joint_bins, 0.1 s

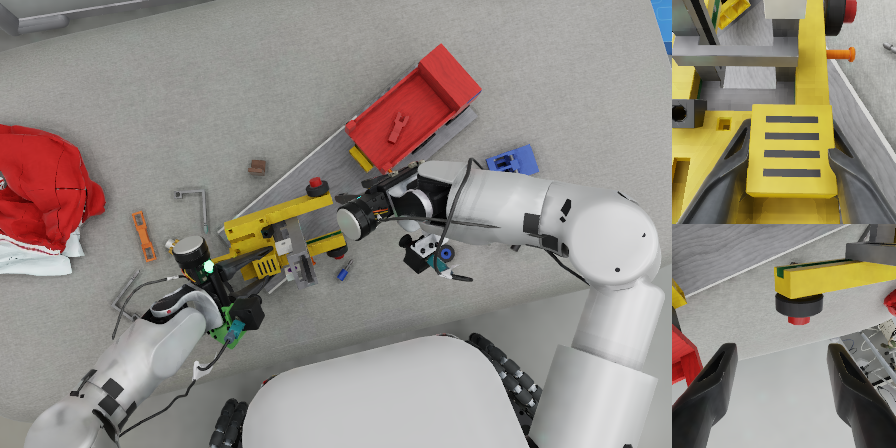R joints -97 -40 111 -5 -47 21 -20, 308 -48 160, 25 50 -83, -31 86 42, 40. L joints -48 52 -81 0 -11 -9 -15, 253 79 96, 34 -84 -43, -86 -9 -51, 28. Camera 204 9 1023, 9 -3 -100, -22 -97 1

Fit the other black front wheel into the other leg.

128 128 128 128 128 128 128 255 137 111 144 146 107 117 141 0
